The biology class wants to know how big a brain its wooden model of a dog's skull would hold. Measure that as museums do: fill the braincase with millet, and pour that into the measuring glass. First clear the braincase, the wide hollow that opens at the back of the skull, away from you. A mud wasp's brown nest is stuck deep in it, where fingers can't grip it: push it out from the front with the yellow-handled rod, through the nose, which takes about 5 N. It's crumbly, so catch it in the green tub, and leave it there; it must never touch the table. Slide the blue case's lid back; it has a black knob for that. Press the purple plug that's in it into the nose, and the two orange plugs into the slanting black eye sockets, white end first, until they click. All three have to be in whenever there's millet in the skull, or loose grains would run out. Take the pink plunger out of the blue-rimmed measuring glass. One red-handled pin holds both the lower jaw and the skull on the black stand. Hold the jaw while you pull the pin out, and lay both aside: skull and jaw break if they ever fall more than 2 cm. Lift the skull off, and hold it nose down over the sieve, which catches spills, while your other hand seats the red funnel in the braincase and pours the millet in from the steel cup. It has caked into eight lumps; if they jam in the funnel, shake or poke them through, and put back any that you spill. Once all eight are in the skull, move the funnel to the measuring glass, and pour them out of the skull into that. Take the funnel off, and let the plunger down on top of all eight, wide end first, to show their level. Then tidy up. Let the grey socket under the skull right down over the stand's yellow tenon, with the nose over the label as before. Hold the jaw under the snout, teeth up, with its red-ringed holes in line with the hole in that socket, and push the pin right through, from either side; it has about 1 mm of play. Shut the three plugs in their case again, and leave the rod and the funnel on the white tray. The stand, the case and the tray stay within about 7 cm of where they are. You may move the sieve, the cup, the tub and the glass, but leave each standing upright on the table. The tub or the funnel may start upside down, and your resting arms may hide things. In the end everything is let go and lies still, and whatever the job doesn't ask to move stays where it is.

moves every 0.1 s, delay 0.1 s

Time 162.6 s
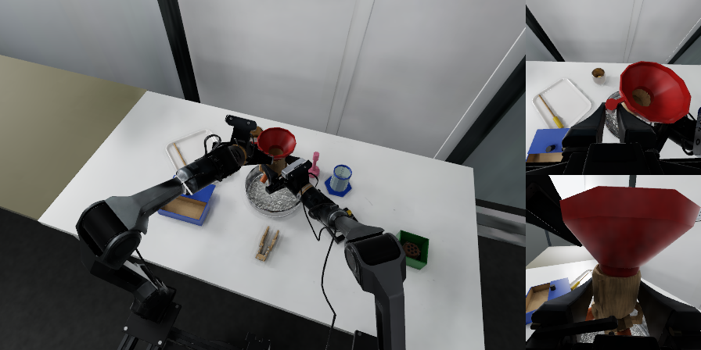C554 R511681395440498580580503560064 L493669393523567570595500469017

R502504501 L502492500501500497490
R502505501 L502493501
R502506501 L502494501
R502506501 L502495501
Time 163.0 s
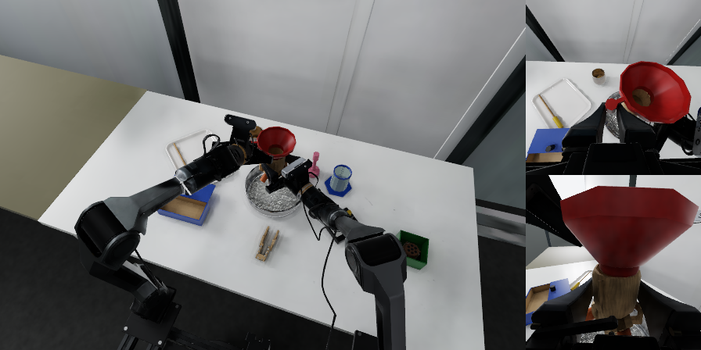C554 R511681395440497580580503560064 L493668393523567570595499470017

R502506501 L502495501
R502506501 L501496501
R502505501 L501496501
R501505500 L502496500
R500507499 L503496500
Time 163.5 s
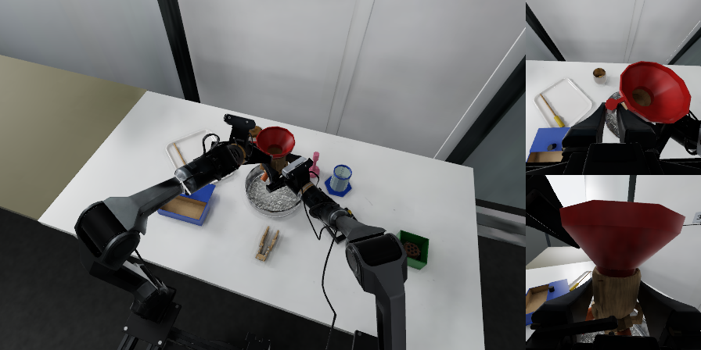C554 R511680395440497580580502560064 L493668393522568570595500470017

R500508500 L503496500
R500507500 L503497500
R500507499 L503497500
R500506500 L503497500
R500506500 L503497500
R500506499 L503493500502501499490
R500505499 L503490500503501500490
R499504499 L502491501503500500490
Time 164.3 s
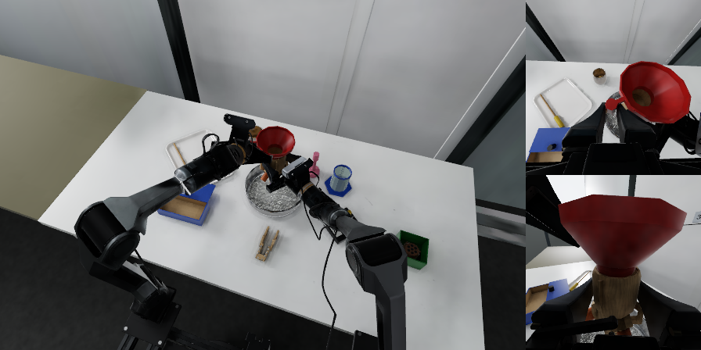C554 R511680395440497580580502560064 L493667393522567571595499470017

R499503500 L502494501
R499502500 L500497501
R499502500 L500498500
hold
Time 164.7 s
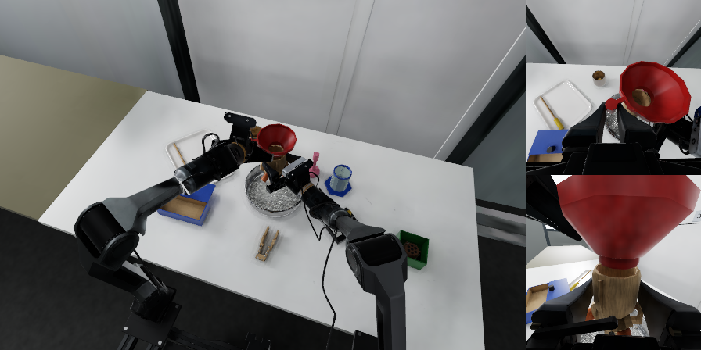C554 R511680395440498580580502560064 L494666393523566572595499470017

hold
hold
hold
hold
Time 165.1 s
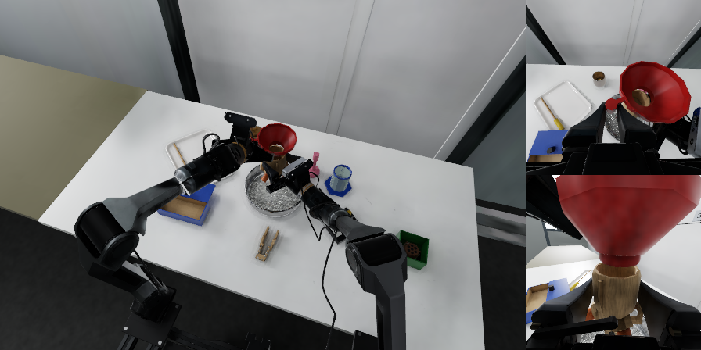C554 R511681395440498580580502560064 L494665393523565572595500470017

hold
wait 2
L499503501499501499490
L499506501
L500506500
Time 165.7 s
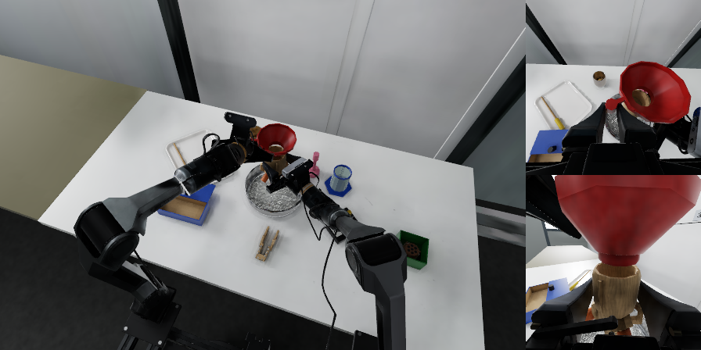C554 R511681395440498580580502560064 L494666393523566572595500470017

L500505500
L500504500
L500504500
L500504500
L500504500
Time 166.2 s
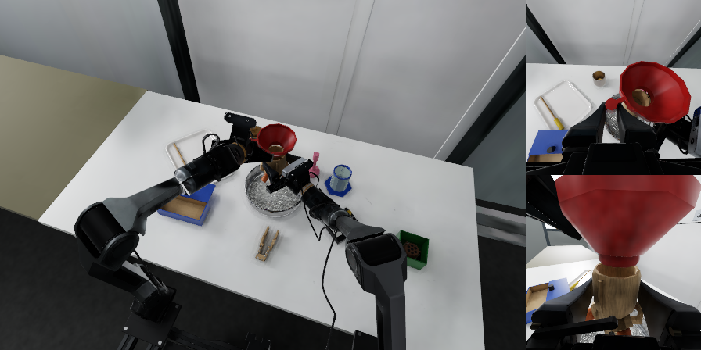C554 R511681395440498580580502560064 L494666393523566572595500470017

L500503500
L500502500
hold
hold
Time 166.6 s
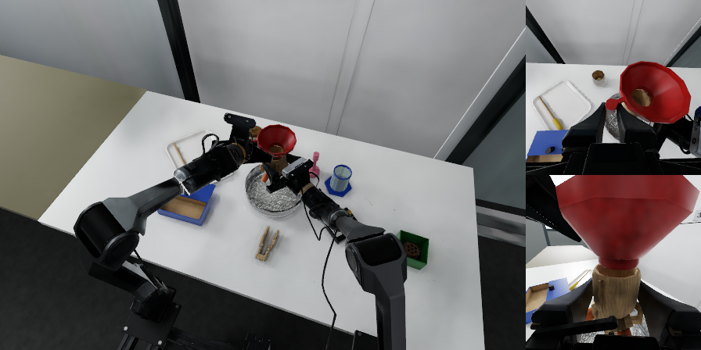C554 R512681395440498580580502560064 L494667393524566571595499469017

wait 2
L498503499
L497506498499500500490
L499505499
L502503501
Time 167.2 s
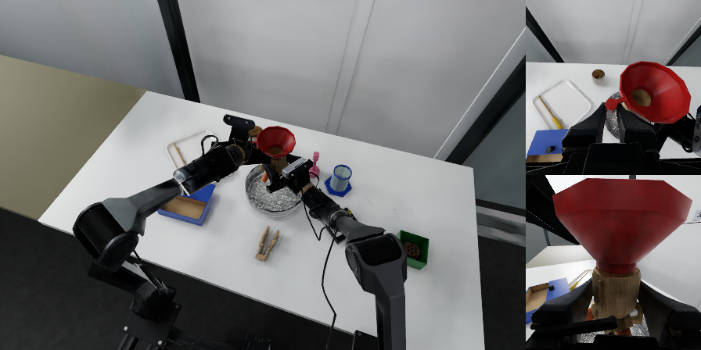C554 R512681395440498580580502560064 L493668393524566571595499469017

L502502502
L502502503
L500502504
L499503503
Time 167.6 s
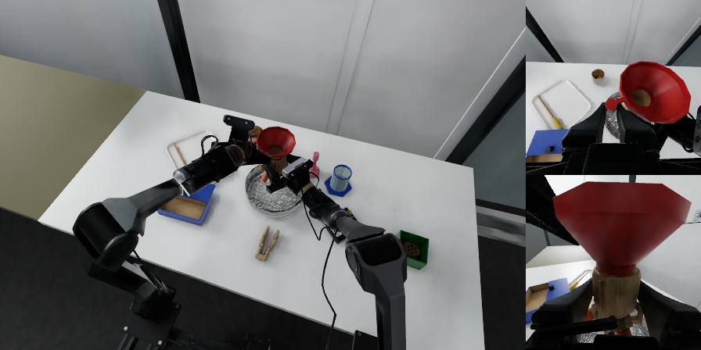C554 R512681395440498580580502560064 L493668393524566571595499469017

L499504501
L499505499
L501505498
L502504498
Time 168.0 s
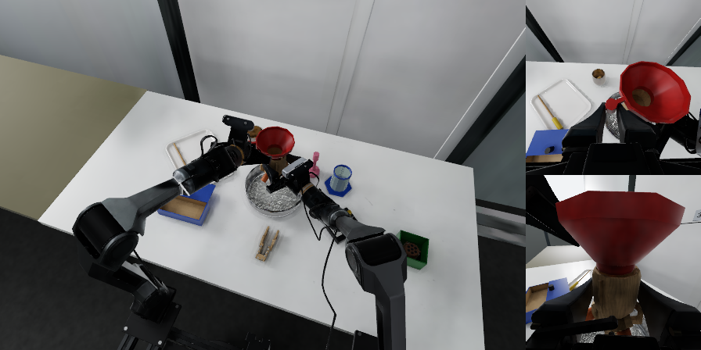C554 R511681395440498580580502560064 L493669393524566571595498469017

L502504499
L501506501
L501508501
L501509501
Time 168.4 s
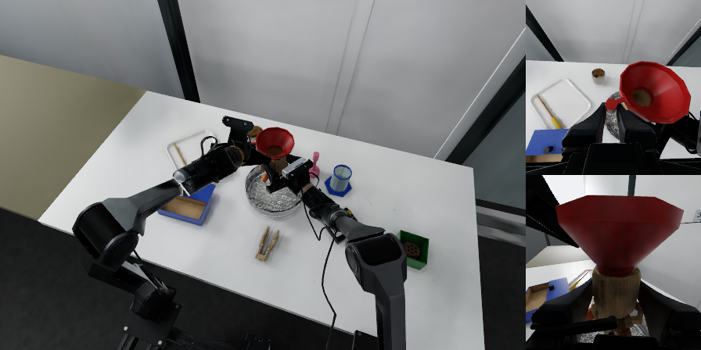C554 R511681395440498580580502560064 L493669393524566571595498469017

L501508501
L500506501
L501505501
L501505501
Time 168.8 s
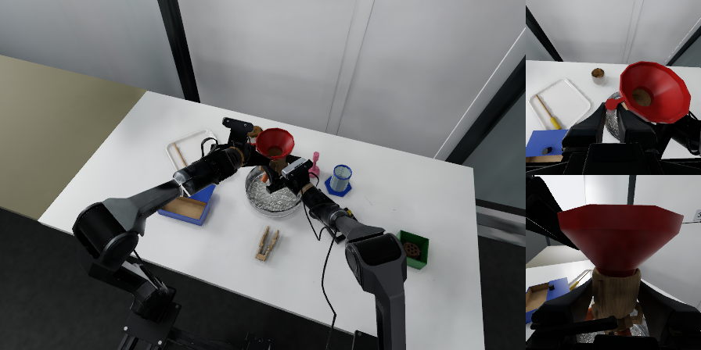C554 R511681395440498580580502560064 L493670393525566571595498469017

L500505501
L500504501
L501503500
L501502500
hold
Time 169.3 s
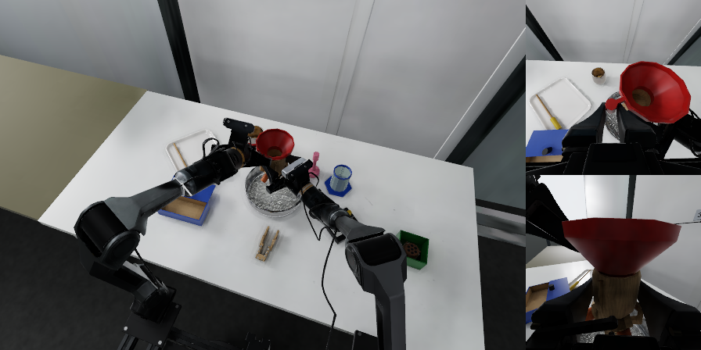C554 R511681395440498580580502560064 L493671394524566571595499469017

hold
hold
hold
L500500500500500500514
L499500500500500500509
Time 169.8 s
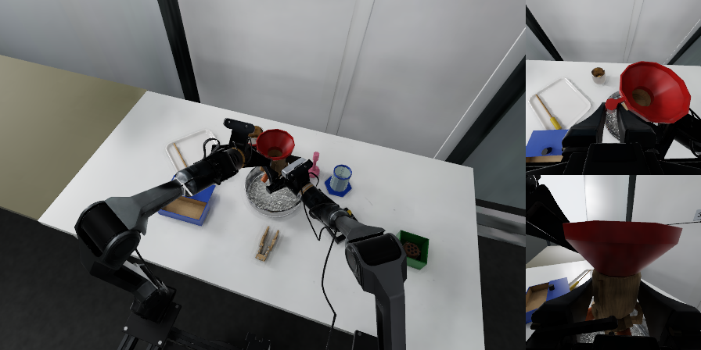C554 R511681395440498580580502560064 L493671394524566571595499469019

L499500500500500500505
hold
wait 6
L497492491
L494484482
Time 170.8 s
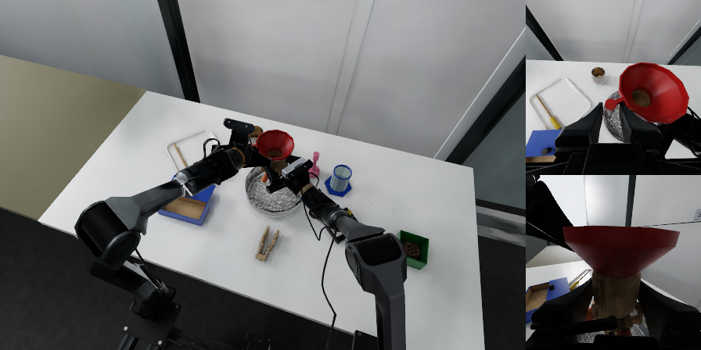C554 R511681395440499580580502560064 L493671393524566571595499469026

L491478475
L489478471
L491487480
L494496489
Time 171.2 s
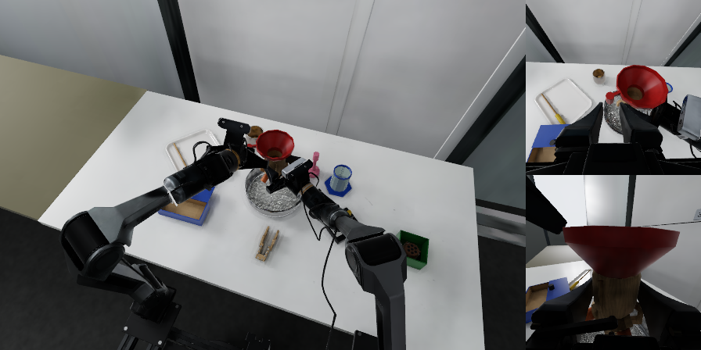C554 R511681395440499580580502560064 L491664387525565572595498469026

L484497500499498500540
L473494506499497498540
L472490519503497498540
L479488530506498498539
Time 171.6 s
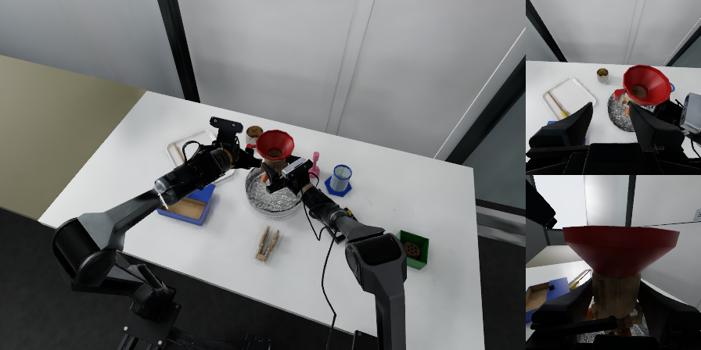C554 R511681395440499580580502560064 L485662387524565572596498471067

L485487537509499498526
L492491527507499498509
L496493530507500499500
L498493536508501500500
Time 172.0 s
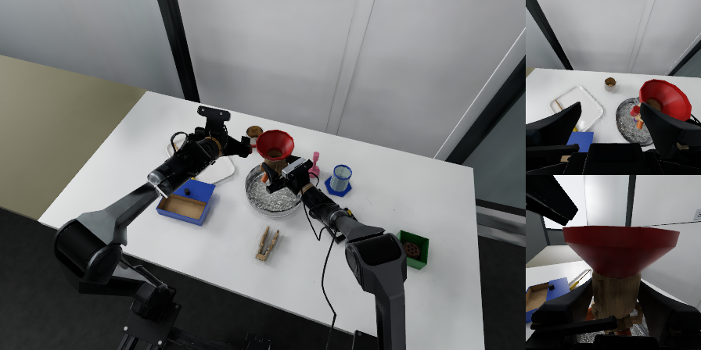C554 R511681395440499580580502560064 L479659397523559577596498473098

L497492544511501500500
L498493533509501501500
L499495534509502501500
L499496538509503501500
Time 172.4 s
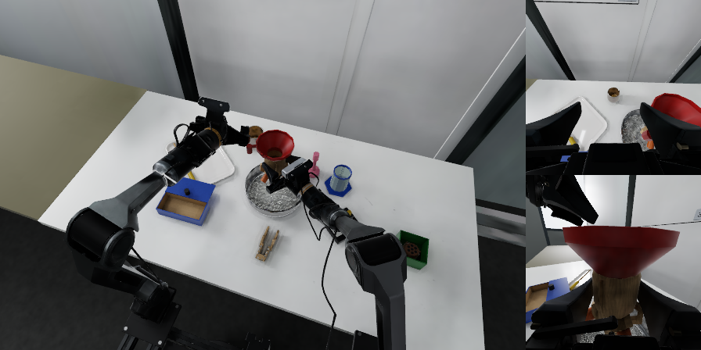C554 R511681395440499580580502560064 L479659408524552582596501471098

L498498545510503501500
L499498533508502501500
L500501533508504501500
L501504536508505501500
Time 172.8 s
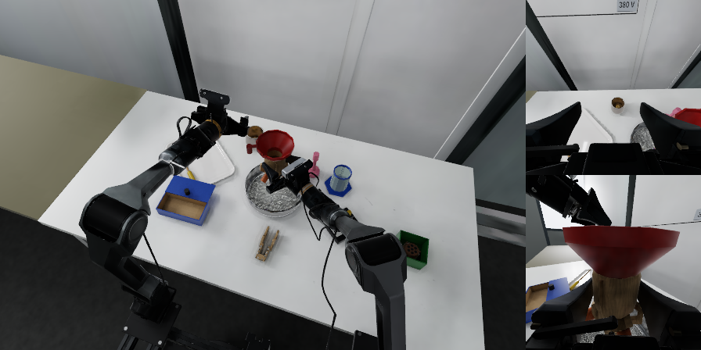C554 R511681395440499580580502560064 L478660420526545585595505469098

L500507543509506501500
L500505531507504501500
L501509529506506501500
L502513531506508501500
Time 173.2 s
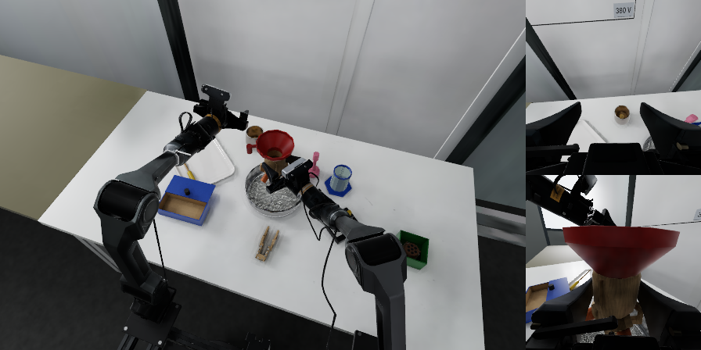C554 R511681395440499580580502560064 L478663431530539587593508464098

L502518536507510501500
L501513526505507500500
L502517522504507500500
L503521522504509499500
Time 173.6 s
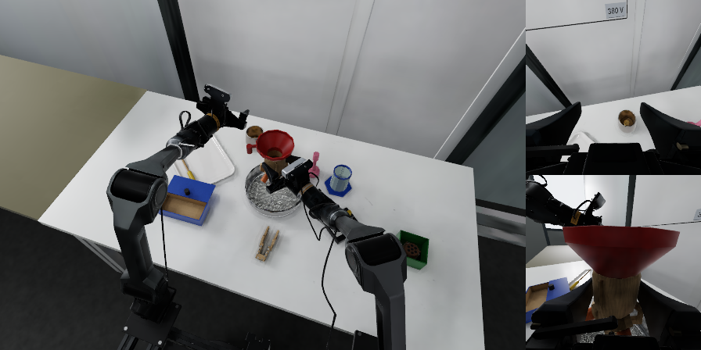C554 R511681395440499580580502560064 L479670440538535586589512456098

L502528526504511500500
L501521519503508500500
L501523514502509499500
L502527512501510498500
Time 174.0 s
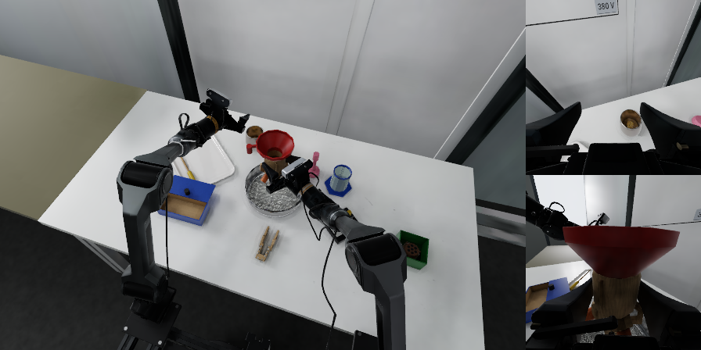C554 R511681395440499580580502560064 L480680447546533582584514447098

L503533513501512498500
L501525509500508498500
L501527505499508497500
L502529502499510496500
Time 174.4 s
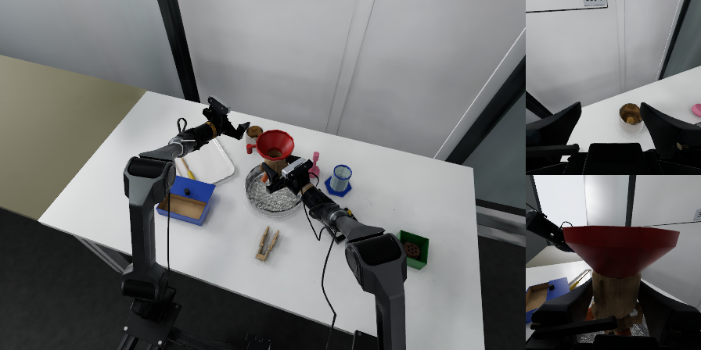C554 R511681395440499580580502560064 L481691449556533576577512438098

L502535501499512496500
L500527501499509497500
L500526497498509496500
L501524494498509496500
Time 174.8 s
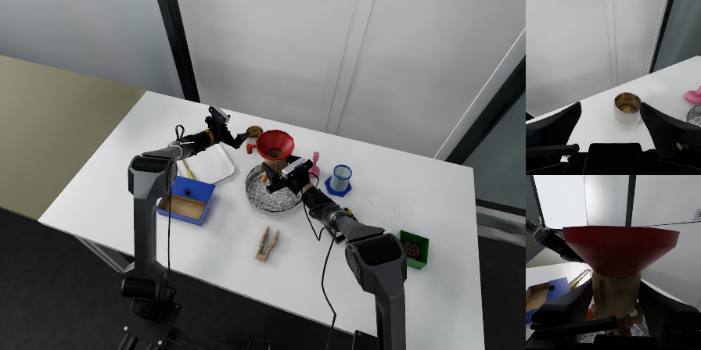C554 R511681395440499580580502560064 L482702448566533568570509429098

L501525493498509495500
L501523494498507496500
L500516497499505497500
L500510496499504497500
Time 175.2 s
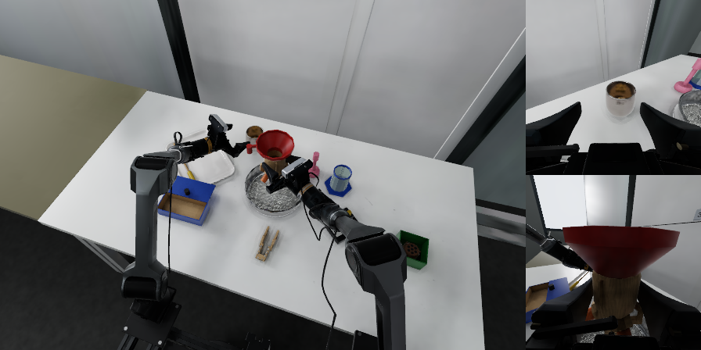C554 R511681395440499580580502560064 L482711445573532560563503422098

L500507496500504497500
L501506495500503497500
L500506496500503498500
L500506496
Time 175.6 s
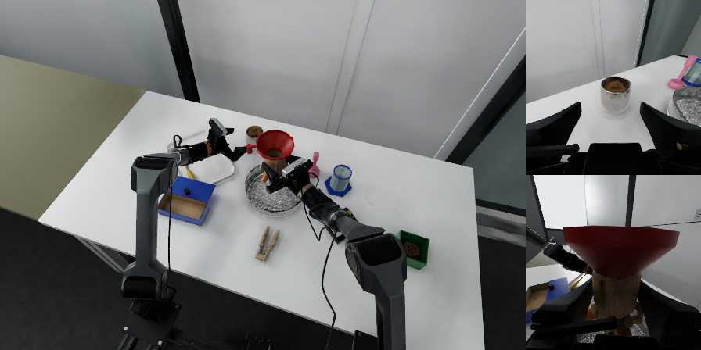C554 R511681395440499580580502560064 L483714443577530556559500419098

L499508495499502498500
L499509495
L499508495499502498500
L498506497
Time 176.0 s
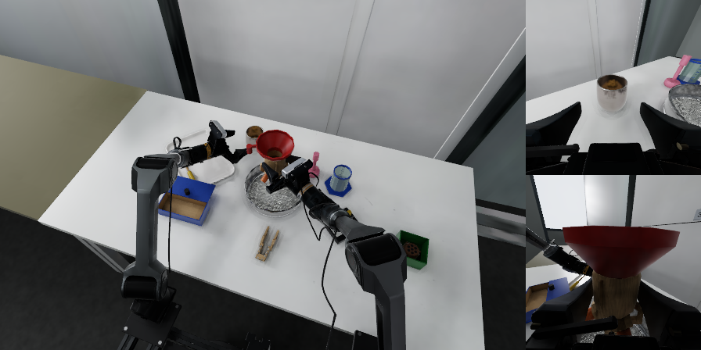C554 R511681395440499580580502560064 L484715441579529554557499418098

L498504499
L498503500
L498502501
L498502501
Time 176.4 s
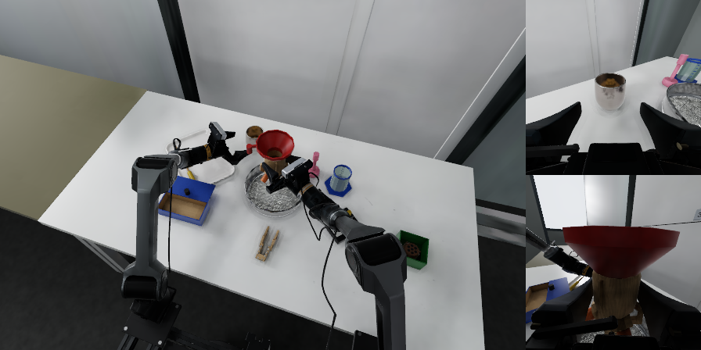C554 R511681395440499580580502560064 L484716441580529553556498417098

L498502501
hold
hold
hold
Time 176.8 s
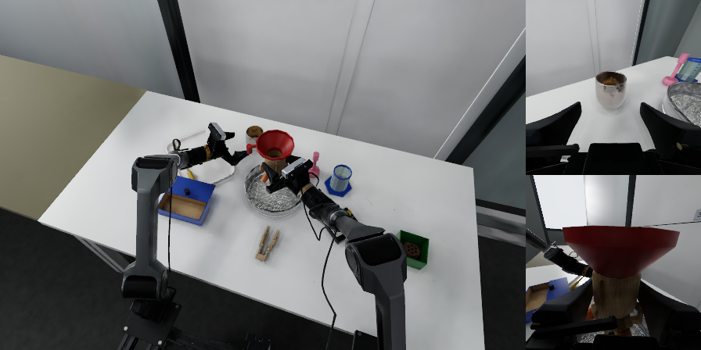C554 R511681395440499580580502560064 L483717441580529553556498417098

hold
L509501507
L518504514
L524506517
L525507516
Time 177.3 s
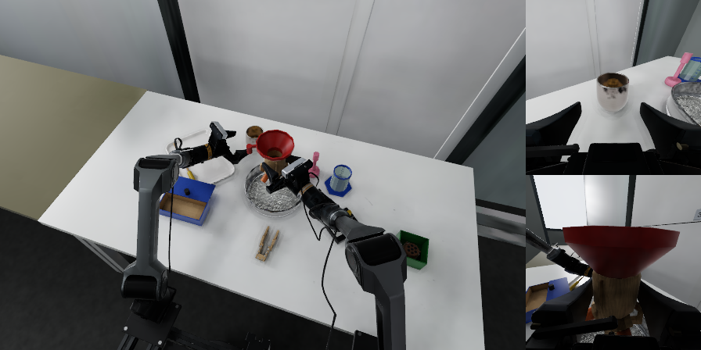C554 R511681395440499580580502560064 L485717443580528553555500417098

L520507514
L512504510
L509503509
L508503509
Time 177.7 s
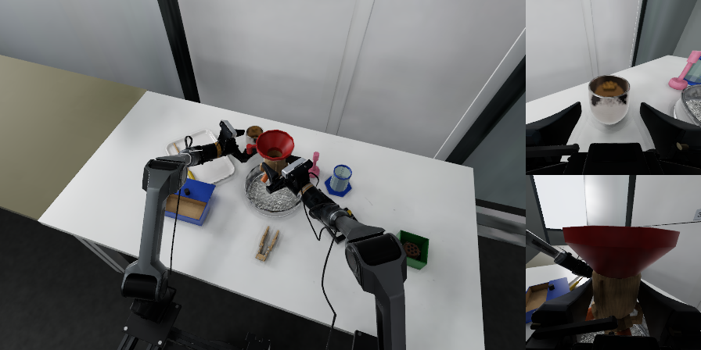C554 R511681395440499580580502560064 L492719446581528552554500416098

L509503509
L509503508
L510503507
L507502506
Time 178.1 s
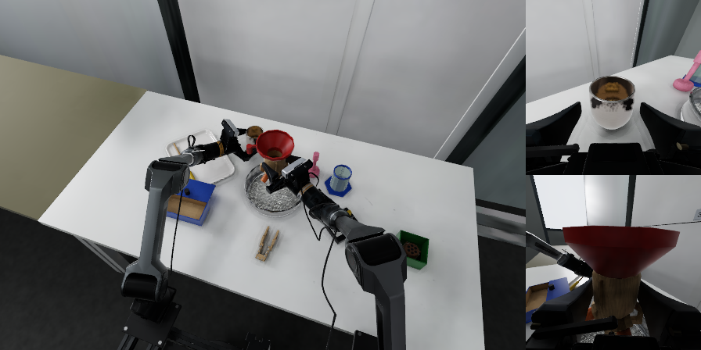C554 R511681395440499580580503560064 L494720449580528553555500416098

L506502506
L506502506
L505502505
L504501503
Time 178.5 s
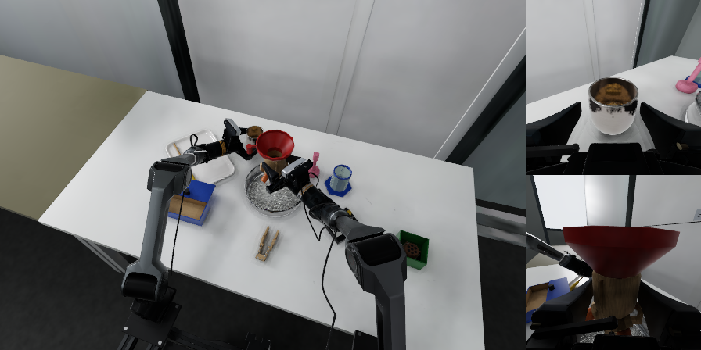C554 R511681395440499580580503560064 L496721450580528553555499417098

L503501502
L502501502
L502501502499499501464
L502501501499499501464
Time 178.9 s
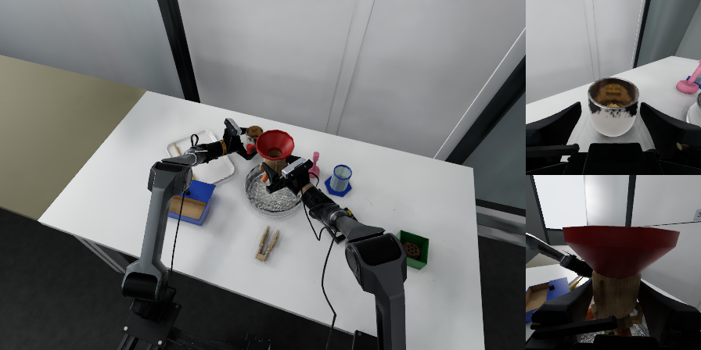C554 R511681395440499580580503560064 L496721450580528553556499417091

L502501501499499501478
L501501500499499501490
L501501500500499501490
L500501500500499500490
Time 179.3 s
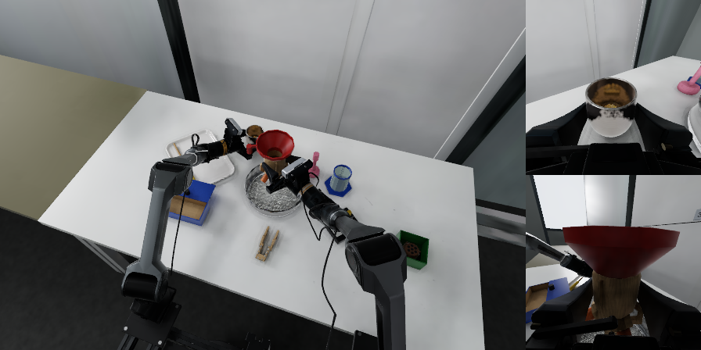C554 R511681395440499580580503560064 L496721451580529553556499417073

hold
hold
hold
hold
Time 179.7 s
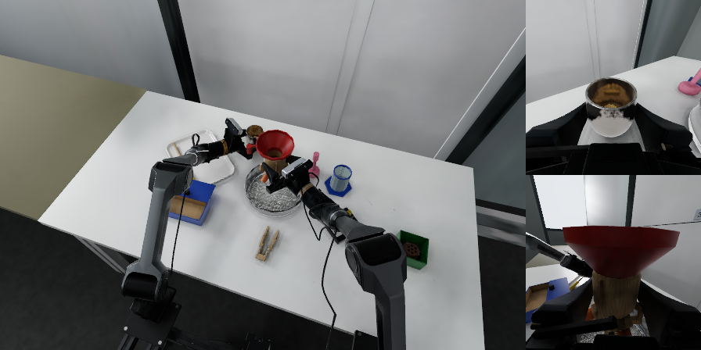C554 R511681395440499580580503560064 L496721451579529554557499418073

L500488499
L500475499500500501490
L504458505506497505490
L508440510513494508490
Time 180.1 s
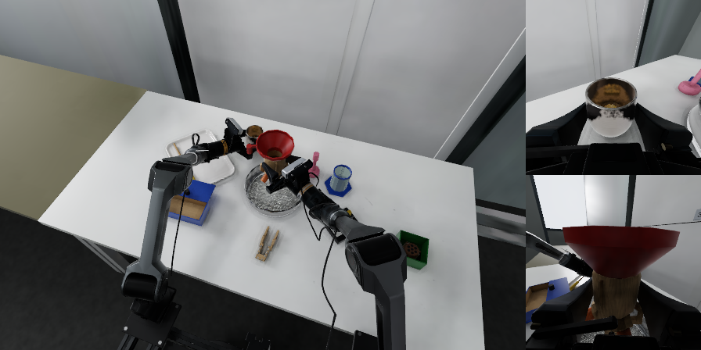C554 R511681395440499580580503560064 L496720450577532555558499419073

L511429513518492510490
L511426513521491511490
L507427511520490511490
L503428509519488512490
